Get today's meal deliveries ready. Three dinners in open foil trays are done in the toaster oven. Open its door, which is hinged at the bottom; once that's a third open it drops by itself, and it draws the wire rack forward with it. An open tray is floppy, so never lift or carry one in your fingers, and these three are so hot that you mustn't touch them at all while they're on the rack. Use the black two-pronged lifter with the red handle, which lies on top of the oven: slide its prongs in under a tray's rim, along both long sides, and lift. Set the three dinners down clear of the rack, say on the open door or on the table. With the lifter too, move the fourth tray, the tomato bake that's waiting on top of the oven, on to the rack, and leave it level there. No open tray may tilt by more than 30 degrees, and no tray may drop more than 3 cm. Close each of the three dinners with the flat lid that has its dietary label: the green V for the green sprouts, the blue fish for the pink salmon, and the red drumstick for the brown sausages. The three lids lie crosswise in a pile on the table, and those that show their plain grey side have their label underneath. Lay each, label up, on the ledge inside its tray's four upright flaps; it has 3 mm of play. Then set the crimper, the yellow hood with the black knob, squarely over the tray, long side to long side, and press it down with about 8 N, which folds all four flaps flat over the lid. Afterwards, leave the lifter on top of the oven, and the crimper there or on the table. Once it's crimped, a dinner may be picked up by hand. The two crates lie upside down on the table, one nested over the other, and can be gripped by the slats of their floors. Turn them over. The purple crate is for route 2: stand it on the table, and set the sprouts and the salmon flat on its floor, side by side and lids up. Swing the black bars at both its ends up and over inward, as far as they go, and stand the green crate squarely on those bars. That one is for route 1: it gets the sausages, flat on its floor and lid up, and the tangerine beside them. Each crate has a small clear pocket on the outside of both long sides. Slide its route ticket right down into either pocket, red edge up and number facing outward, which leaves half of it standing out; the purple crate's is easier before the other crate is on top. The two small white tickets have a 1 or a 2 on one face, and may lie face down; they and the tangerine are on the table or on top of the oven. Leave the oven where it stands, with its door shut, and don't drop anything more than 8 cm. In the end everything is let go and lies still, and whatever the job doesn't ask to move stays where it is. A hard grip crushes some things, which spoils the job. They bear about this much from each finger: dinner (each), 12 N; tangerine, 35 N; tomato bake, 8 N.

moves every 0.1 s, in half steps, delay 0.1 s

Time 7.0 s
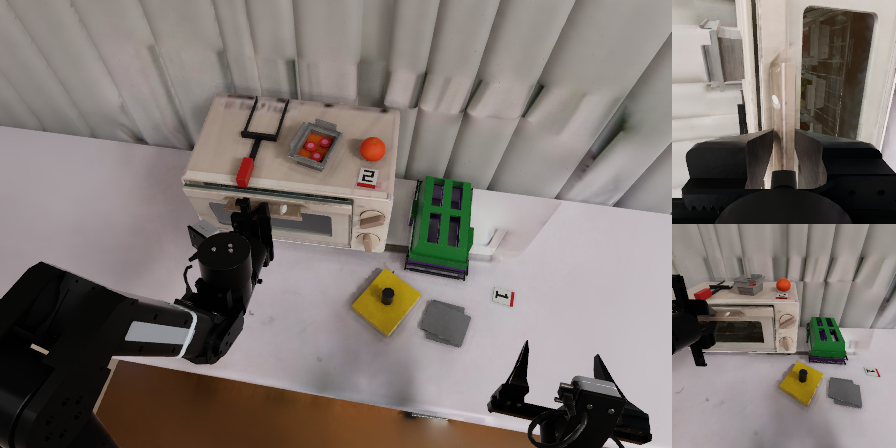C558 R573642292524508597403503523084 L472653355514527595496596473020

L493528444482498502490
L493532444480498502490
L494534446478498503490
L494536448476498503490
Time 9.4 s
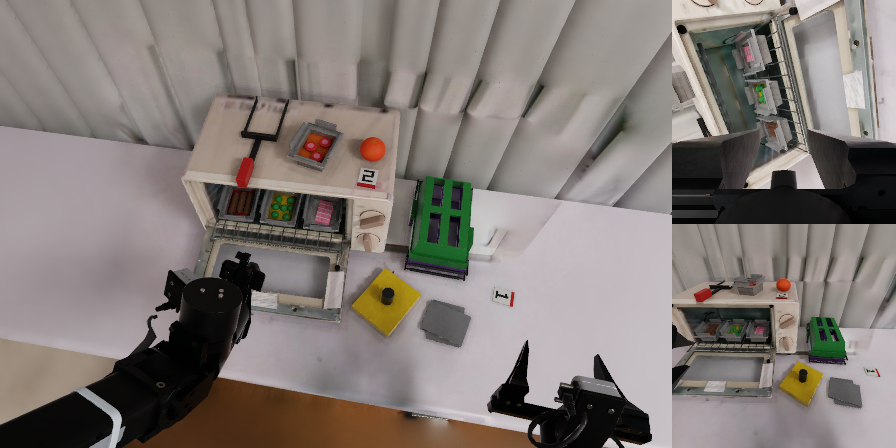C558 R573642292524508597403503523084 L468656326513556582466580451044

L491496461490520533500
L492496465491518529500
L490498471491514525500
L494502483494508515500
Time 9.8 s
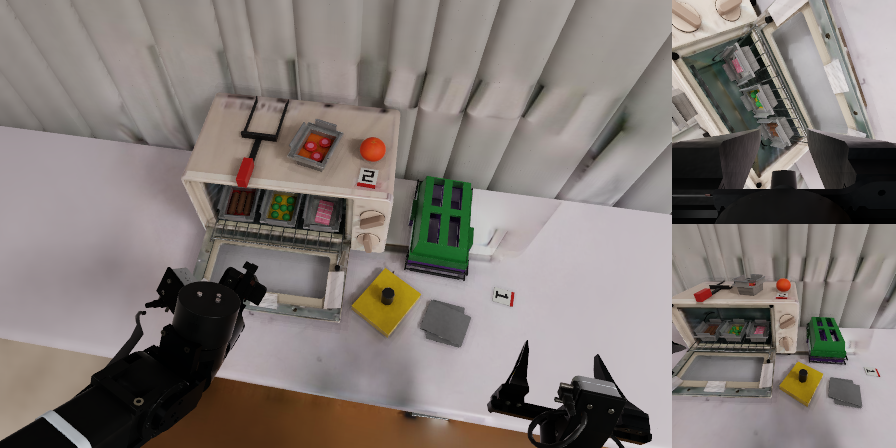C558 R573642292524508597403503523084 L468654320512561578448571452044

L495506491495504509500
L495506495497502504500
L498504496
L498504496
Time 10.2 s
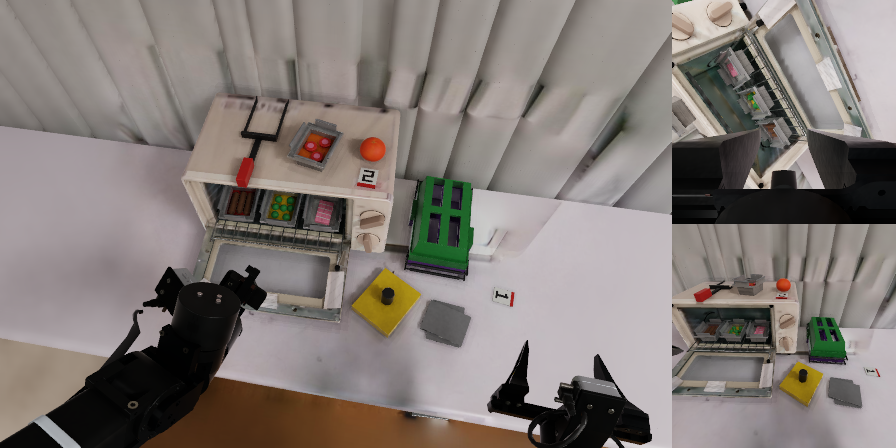C558 R573642292524508597403503523084 L467654319512563577444568452044

L498504496
L498504496
hold
hold
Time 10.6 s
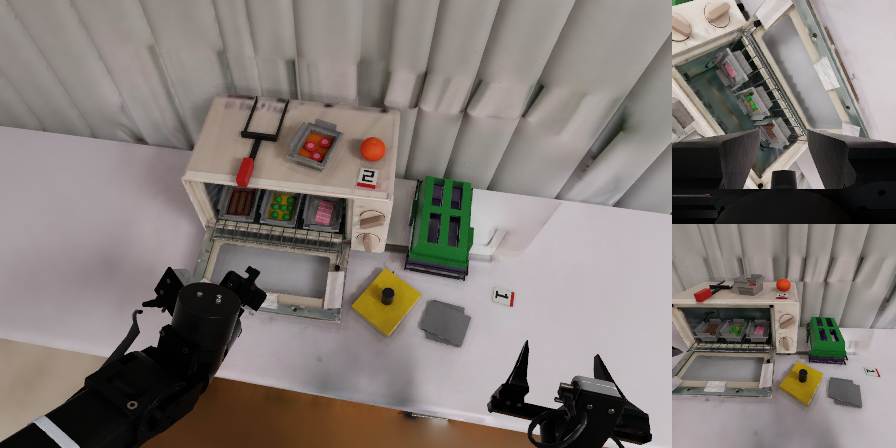C558 R573642292524508597403503523084 L467654318511564576443567452044

hold
L501488512499506506495
L501474524495512511495
L503452542494520519500
L504442550491528525500
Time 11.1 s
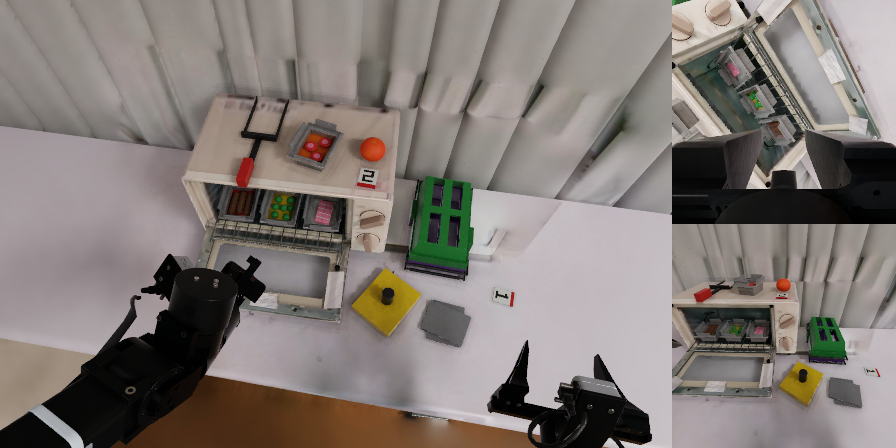C558 R573642292524508597403503523084 L467650322511565575438564454040

L502444554487534530500
L502450554486536532500
L500462552486536532500
L500468552487536530500
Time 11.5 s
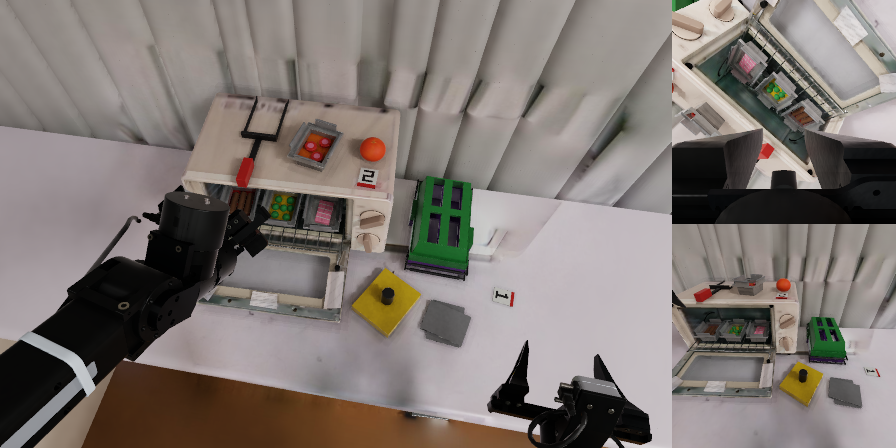C558 R573642292524508597403503523084 L467638334513572568421548463040

L498474555487536530500
L499478557487536530500
L496486555485536528500
L496492555485536528500
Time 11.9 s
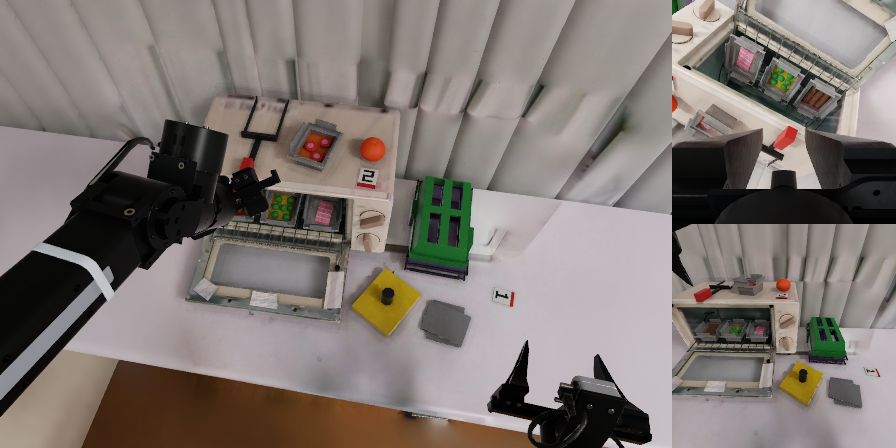C558 R573642292524508597403503523084 L466632346512580559407530479040

L496500555485536528500
L496508551487534526500
L496510531490524517500
L497512523491520513500
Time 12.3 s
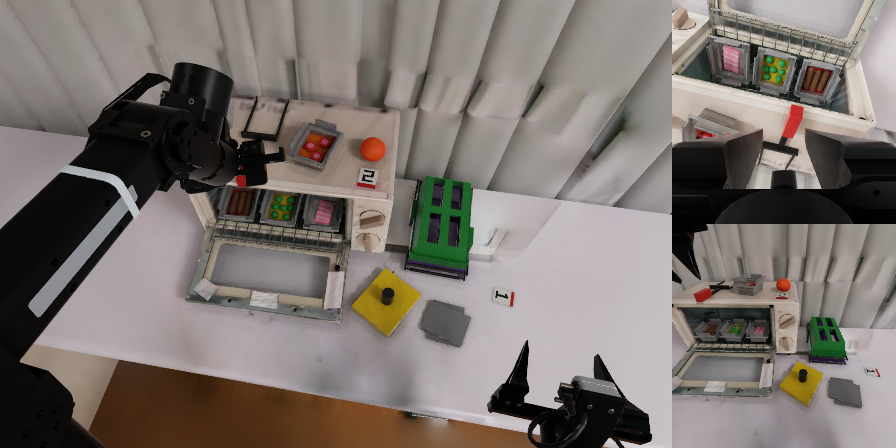C558 R573642292524508597403503523084 L465632357510586550401513497040

L499512526493518511500
L499514526493516511500
L499514522493514509500
L500510516495510507500
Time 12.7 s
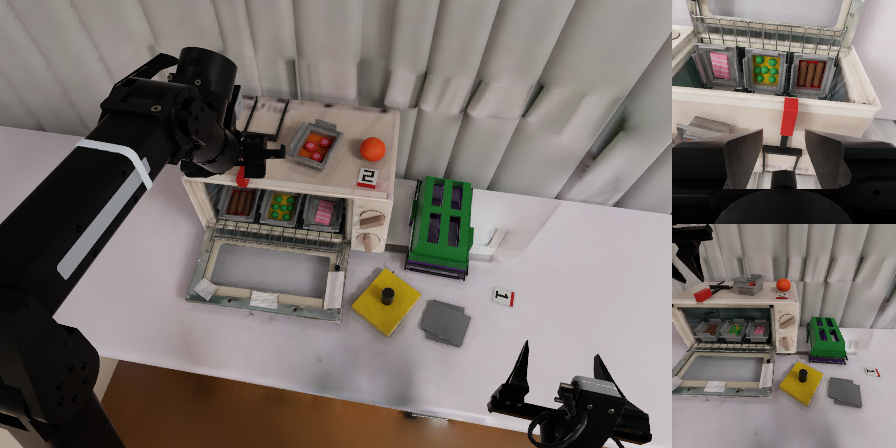C558 R573642292524508597403503523084 L464633362508589545400505508040

L499510512497508504500
L501510512497508504500
L500510516497508504500
L500510516497508504500
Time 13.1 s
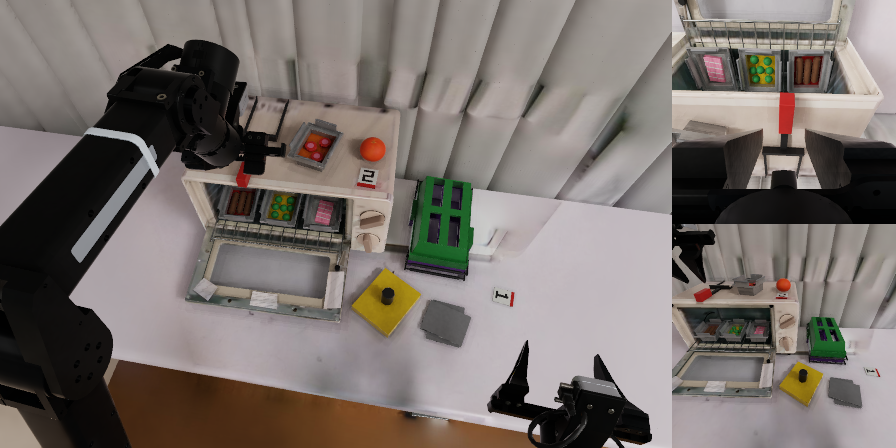C558 R573642292524508597403503523084 L464634364507590544401502513040

L499510512496508502500
L501508506
L502506502
L504504502
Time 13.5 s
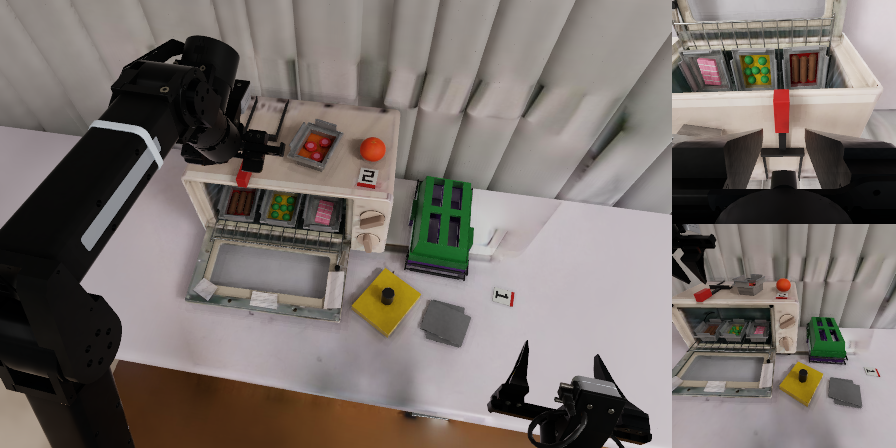C558 R573642292524508597403503523084 L463635366506590542401499517040

L504504502
L504504502
L504504502
hold
